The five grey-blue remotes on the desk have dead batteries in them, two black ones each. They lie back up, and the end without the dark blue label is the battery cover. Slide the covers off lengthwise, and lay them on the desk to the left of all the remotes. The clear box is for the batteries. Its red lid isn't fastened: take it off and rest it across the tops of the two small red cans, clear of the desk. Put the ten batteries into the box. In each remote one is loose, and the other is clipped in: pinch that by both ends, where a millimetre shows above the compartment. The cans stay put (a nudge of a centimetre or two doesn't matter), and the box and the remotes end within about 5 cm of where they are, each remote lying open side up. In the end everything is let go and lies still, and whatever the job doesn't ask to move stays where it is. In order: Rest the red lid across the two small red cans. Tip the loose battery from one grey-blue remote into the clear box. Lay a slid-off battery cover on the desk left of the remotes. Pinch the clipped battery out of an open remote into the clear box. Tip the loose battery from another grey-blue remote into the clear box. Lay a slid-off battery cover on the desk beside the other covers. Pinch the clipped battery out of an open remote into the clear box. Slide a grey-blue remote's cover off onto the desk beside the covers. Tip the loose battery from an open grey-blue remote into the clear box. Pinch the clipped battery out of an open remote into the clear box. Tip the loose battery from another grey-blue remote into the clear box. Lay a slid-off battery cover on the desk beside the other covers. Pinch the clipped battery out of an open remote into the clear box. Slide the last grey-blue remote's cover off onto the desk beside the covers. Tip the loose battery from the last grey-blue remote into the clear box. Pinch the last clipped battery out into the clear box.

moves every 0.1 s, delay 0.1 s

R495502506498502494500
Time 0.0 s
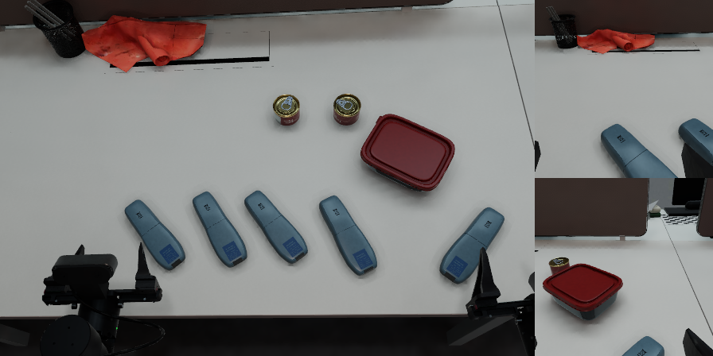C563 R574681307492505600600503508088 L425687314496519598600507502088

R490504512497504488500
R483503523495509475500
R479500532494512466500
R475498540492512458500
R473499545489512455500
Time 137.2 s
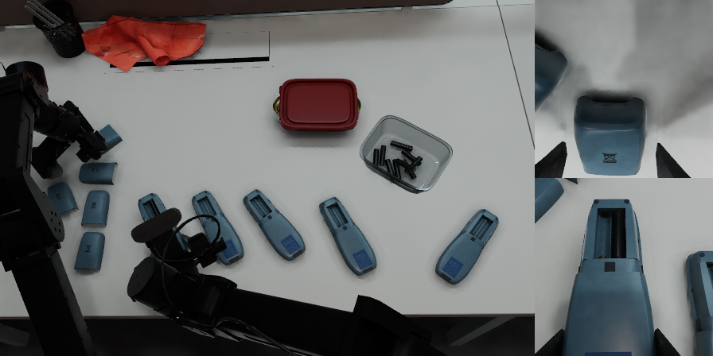C563 R437714321460559570588503548052 L399719382526594523434501575055

R491513499500501504490
R496511501
R499507501 L500492500
R499504501 L500483500
R500503501 L506479491499502501500
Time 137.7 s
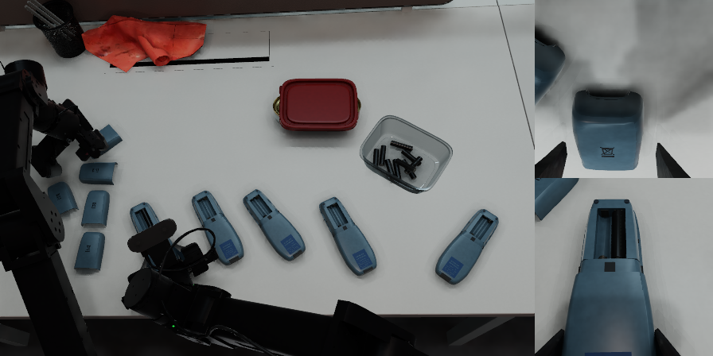C563 R435720321458558570588506547052 L398716383526594524434499575055

L511479481497502502500
R501502500500500499514 L522485465495505506500
R502502500500500499513 L531492453495507510500
R502492500500500499510 L536498449495509511500
R502481500 L534499451495509512500
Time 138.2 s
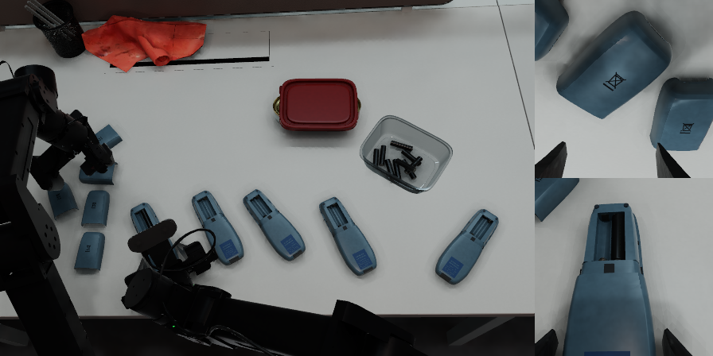C563 R435720321458558570588506547064 L411711364520597513440501580055

R504469496507500501463 L532499450495509512500
R504457493514501504462 L532499448494508512500
R503473492517501504460 L529499454494507510495
R502494492515501504469 L525500459494505509495
R503502497509501502482 L516500469496503506500
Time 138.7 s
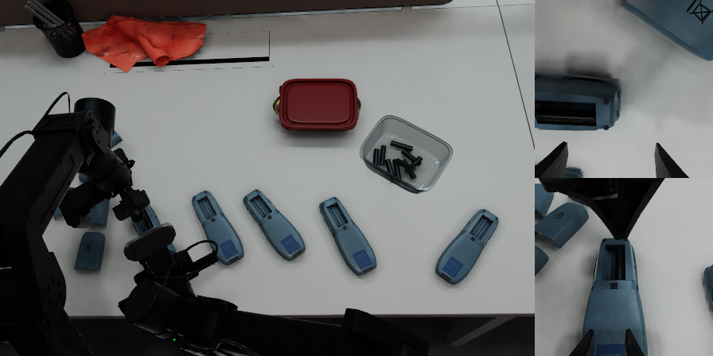C563 R436711318456544579588502548002 L427711341506600502452501587051

R501498500505501501500 L509500478497502505500
R500496501 L502500489498501503500
L500500494
L499500496
L498500496
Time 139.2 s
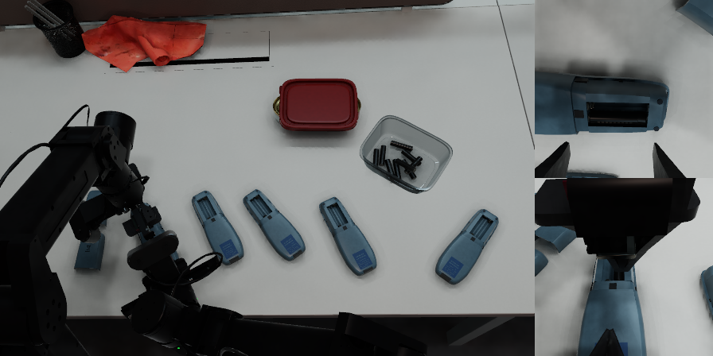C563 R436711318456540581588501547000 L429711337503600500453501588051

L498500496
L499500496
L499500497
hold
hold
